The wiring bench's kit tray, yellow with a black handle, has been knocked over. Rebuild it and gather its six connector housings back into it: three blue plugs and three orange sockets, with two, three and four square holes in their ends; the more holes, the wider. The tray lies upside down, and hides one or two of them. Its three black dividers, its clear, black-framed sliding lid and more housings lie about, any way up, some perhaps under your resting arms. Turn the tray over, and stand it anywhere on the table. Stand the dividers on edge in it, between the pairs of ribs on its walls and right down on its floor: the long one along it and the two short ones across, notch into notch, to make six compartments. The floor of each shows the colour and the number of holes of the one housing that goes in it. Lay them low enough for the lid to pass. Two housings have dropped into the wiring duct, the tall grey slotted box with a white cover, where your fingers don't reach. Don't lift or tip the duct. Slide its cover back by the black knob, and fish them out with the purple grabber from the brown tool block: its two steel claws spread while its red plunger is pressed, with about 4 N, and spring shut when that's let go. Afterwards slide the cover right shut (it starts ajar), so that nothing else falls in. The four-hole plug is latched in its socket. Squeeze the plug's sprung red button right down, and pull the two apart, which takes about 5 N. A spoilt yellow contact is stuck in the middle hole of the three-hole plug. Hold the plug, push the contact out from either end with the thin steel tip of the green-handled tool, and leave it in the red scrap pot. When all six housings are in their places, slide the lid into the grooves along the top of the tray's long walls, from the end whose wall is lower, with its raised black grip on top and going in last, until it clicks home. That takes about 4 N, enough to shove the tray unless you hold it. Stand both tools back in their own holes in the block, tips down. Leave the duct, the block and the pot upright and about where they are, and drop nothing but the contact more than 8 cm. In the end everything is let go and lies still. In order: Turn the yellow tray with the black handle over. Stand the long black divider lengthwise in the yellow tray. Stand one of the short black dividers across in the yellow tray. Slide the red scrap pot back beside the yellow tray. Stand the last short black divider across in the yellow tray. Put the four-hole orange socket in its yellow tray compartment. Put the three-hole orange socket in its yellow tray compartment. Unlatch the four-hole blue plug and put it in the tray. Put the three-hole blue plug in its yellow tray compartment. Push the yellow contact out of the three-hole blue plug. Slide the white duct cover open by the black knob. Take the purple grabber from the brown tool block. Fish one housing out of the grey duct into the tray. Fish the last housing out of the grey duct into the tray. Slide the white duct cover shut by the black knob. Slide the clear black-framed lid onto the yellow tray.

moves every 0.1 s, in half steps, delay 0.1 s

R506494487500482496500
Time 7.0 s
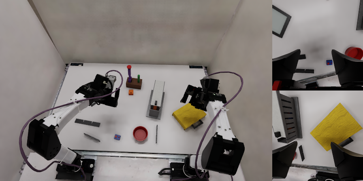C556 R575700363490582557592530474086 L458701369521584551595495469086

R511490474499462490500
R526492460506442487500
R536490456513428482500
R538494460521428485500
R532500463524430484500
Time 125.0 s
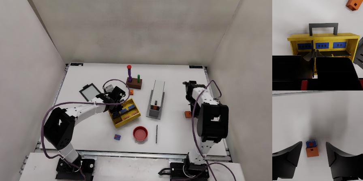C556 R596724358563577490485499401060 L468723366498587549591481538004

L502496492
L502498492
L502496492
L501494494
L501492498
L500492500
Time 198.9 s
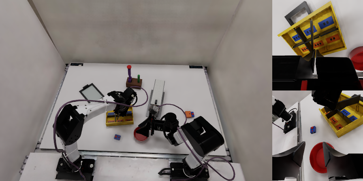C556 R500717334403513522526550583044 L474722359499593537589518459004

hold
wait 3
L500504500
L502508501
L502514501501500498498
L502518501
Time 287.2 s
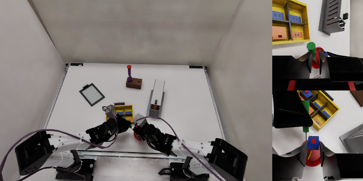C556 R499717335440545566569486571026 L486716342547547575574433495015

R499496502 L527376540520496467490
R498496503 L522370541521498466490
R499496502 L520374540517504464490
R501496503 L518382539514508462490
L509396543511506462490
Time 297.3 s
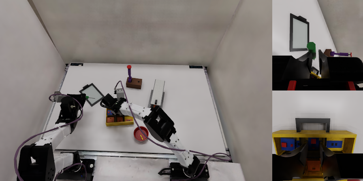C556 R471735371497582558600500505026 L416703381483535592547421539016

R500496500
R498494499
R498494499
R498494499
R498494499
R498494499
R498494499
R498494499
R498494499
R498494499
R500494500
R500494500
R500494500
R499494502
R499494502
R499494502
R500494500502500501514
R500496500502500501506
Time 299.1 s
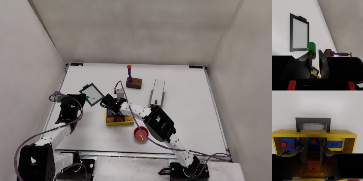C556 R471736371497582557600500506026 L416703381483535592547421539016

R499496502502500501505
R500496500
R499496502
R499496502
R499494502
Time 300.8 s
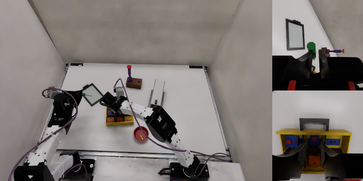C556 R471729371495581558600501506032 L415685376485531594553423534016

R516434505 L547414479486526547490
R527442509504504498500 L573426502489528554490
R558444523507510497500 L605458531490532559490
R588444536508514498500 L614482550494530560490
R620446542509518496500 L616508563496526561490
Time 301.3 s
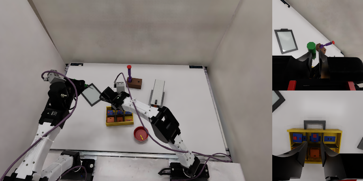C556 R473717372494580560600504505032 L429660376497525597576437519016

R635452544512520496500 L618512568503524558490
R634460537515522495500 L620500577512522554490
R631466527515520495500 L623490579518522551490
R629470519515520495500 L621492582520522545490
R631474516515520495500 L623500583522520541490
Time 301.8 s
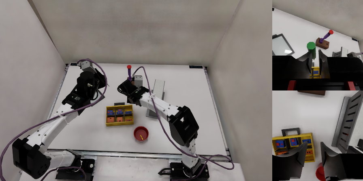C556 R499708377504576565600502492032 L455665389508528596593464502016

R633478508513522494500 L617518585521518536490
R634484502513522494500 L614532585518516532490
R616492493510518495500 L608550584517514526490
R599500490509516493500 L604558583516512524490
R556504496506510494500 L599566580515510521490
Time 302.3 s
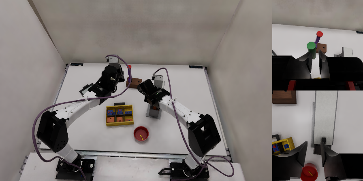C556 R525703375514572568598502478032 L477673405516525596598483488016

R526508504503506495500 L599570580515510518490
R505510510 L598570578514510515490
R502514508 L598572578514508515490
R503514507 L593568570512508514490
R503514507 L587566564513508513490
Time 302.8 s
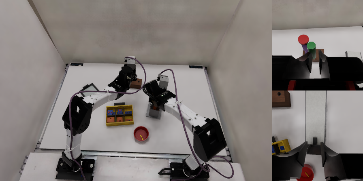C556 R530702374516570570597502476032 L495690421520523595598494481016

R503516507 L561564539508506510490
R501516505 L535562519507504509490
R501516503 L520540502504502505490
R499512502 L515518498505502503490
R500504500 L512510496
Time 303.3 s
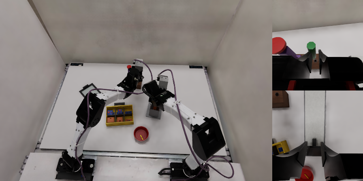C556 R530704375518570569597500475032 L502701428521522595598499479016

L512512496
L511516493
L511516493
L510516495
L506520494
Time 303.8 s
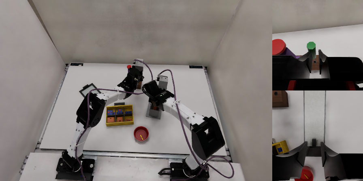C556 R530704375518570569597500475032 L503700428522520596598499478016

L499518497
L496512500
L494508499
L496508500
L496508500
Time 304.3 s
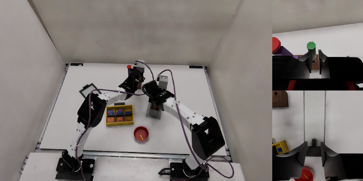C556 R530704375518570569597500475032 L504702428522520596597500478016

L497508498
L497506498
L498504499
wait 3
L497502501
L497506501
L498512499
L499516497
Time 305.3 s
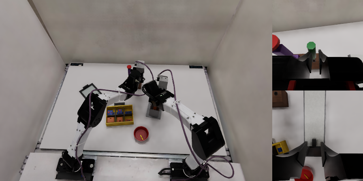C556 R530704375518570569597500475032 L504703427522521595597501478016

L501518498
L501520498
L500520500
L500520500
L502520501500500500490
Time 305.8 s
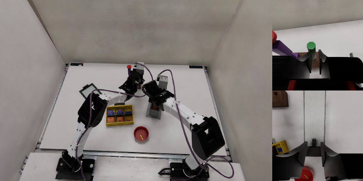C556 R530704375518570569597500475032 L504706427522521595597501478016

L502520501
L502516501
L500514500
L500512500
L498512499
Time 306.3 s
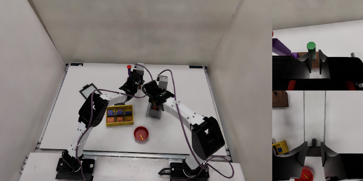C556 R530704375518570569597500475032 L504708427522520596598500478016

L498512499
L498512499
L500512500
L500510500
L501508498
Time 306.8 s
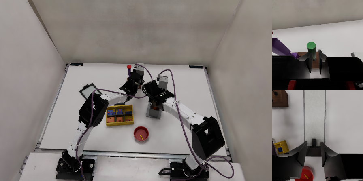C556 R530704375518570569597500475032 L504708427522520596598500478016

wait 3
L500510500
L499520502500498500490
L501528503
L501532503
L502526501
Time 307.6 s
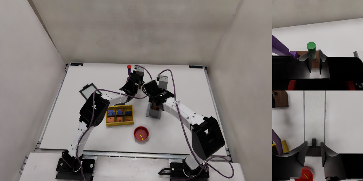C556 R530704375518570569597500475032 L504712427521521595598501478016

L502516501
L502512501
L502512501
L502514501
L502508501
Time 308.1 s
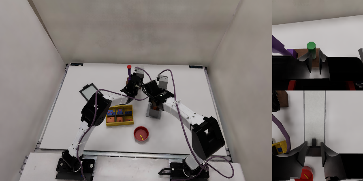C556 R530704375518570569597500475032 L504716427521522595598501478016

hold
hold
L502496501501500498521
L500496500501500498521
L500496500501500498520
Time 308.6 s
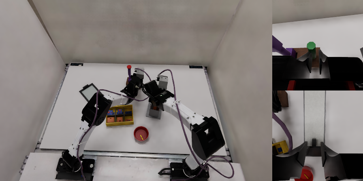C556 R530704375518570569597500475032 L504718427521522595598501478025

L502496501
L502494501
L502494501
L502494501
L502494501
L502496501
L502496501
L502496501
L502496501
L502496501
L502496501
L502496501
L502496501
L502496501
L502496501
hold
L502496501
L502496501
L502496501
L502496501
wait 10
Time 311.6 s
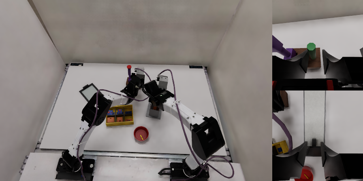C556 R530704375518570569597500475032 L504718427521521596598501479035

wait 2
L497480493502498497500
R500502500 L497460486506498494500
L493448465507498492500
L489438444507498492500
L471430431510498492500
L458420435513498489500
L426426437516498489500
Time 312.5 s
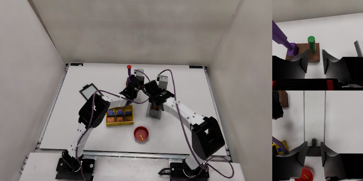C556 R530704375518570569597500475032 L502714420522521595597501477035

L402436438518496490500
L394448448521496492500
L390450466525496494500
L418454509528494496505
L446462535529496499505
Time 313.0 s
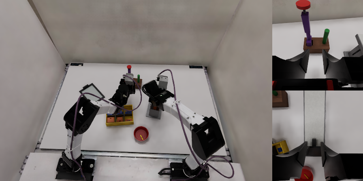C556 R530704375518570569597500475032 L487707410520513597598498480036

L495468551523498500500
L528484554516502500500
L532496540508502502500
L518498520505502503500
L501504503
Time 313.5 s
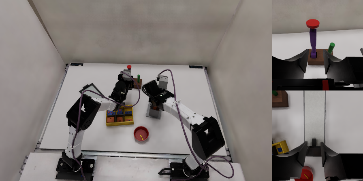C556 R530704375518570569597500475032 L486702419518502598598498482040

L497508501
L497508501
L498508499
L498506499
L498508499
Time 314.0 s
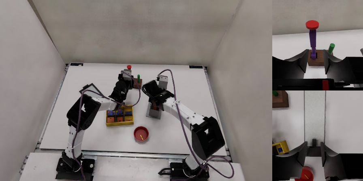C556 R530704375518570569597500475032 L486701419518501598598499482040

L498508499
L498508499
L499506497
L499504497
L499504497
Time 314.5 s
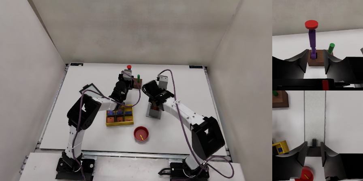C556 R530704375518570569597500475032 L486702419519501598598500481040

L499506497
L499506497
L499506497
L497506498
L497504498
L498504499
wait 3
R496514502 L500500516
R495526504502500501500 L500502531499500502500
R495526504 L502502532
R496530502 L505494538
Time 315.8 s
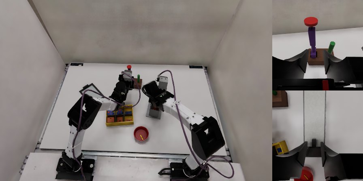C556 R531706375518570569597500475032 L487704419519502598598500481040

R495526504 L502484539
R498530503500500500500 L503480537
R499526502 L502484532
R497518505 L501488529
R495514504 L501490529
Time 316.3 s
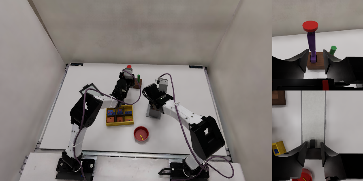C556 R531710375518570570597500475032 L487704424520502598598500480040

R495512504 L502486532
R496514502 L501484533
R499514502 L501484529
R499514502 L500486523
R499514502 L500490516
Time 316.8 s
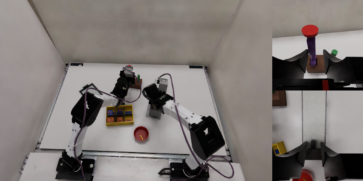C556 R531709375517569570597501475032 L488703427520502598598500480040

R498514499 L499490513
R500512500 L499488513
R500506500 L497490512
L498492508
L498500503
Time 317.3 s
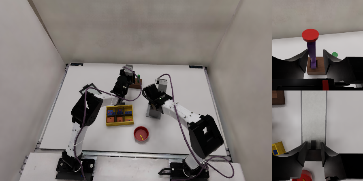C556 R531711375518570569597500475032 L488702429519502598598500481040

hold
hold
hold
hold
L503496499
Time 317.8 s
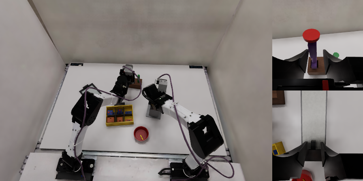C556 R531711375518570569597500475032 L488703429519502598598501481040

hold
L503496499
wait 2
R500500500498500499468 L500498500501500498460
R500500500498500499468 L500498500501500498460
R500498500500500500480 L500498500501500498474
R502498501498500499489 L500498500501498498484
R500498500498500499489 L500498500501498498484
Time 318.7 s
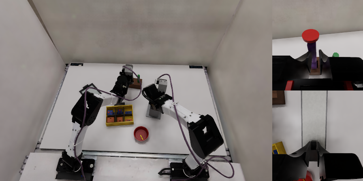C556 R530711375518570569597500475012 L488703429519502598598501481018

R500498500500500500489 L500498500501498498483
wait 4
R505498522498498499490 L498478499504500498490
R511498544 L497458498505500496490
R514498567 L496442495508500495490
R517498576 L495424492510500495490
R518498574 L495406490511500493490
R518498574 L493390489515500490490
R518498574 L493394489515500490490
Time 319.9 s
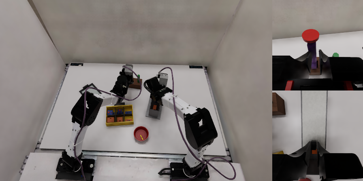C556 R533711387518571568597500474012 L488701429519502598598501481018

R520498575 L495406490512500491490
R513498552 L495428490509500493490
R512498547 L495440492508500495490
R510498541 L495444492508500495490
R511498544 L495442492508500495490
